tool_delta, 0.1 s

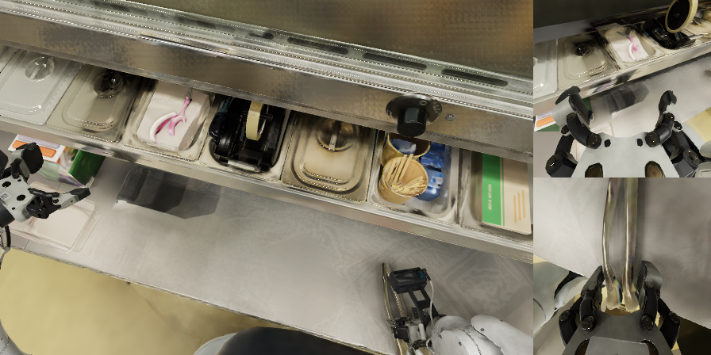R 303 838 30, -14 97 22, 98 10 18, 59. L -365 563 278, 58 29 76, 80 -1 -60, 120. Camera 864, 0 91 42, 100 0 0

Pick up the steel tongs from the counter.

R511496502501501505461
